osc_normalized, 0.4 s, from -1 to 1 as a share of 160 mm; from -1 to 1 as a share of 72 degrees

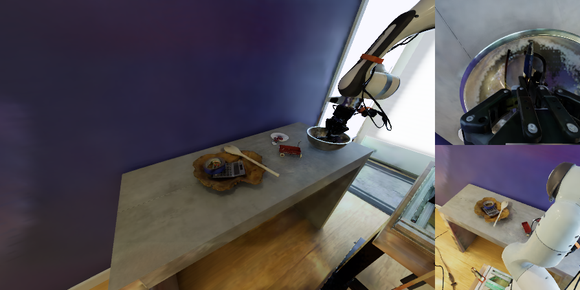R 415 -105 57, 7 14 -99, -87 50 1, 11. Camera 135 744 445, 74 -42 -53, -51 -86 -3

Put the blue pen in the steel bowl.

[0.003, -0.003, 0.004, -0.002, -0.001, -0.003, 1.00]
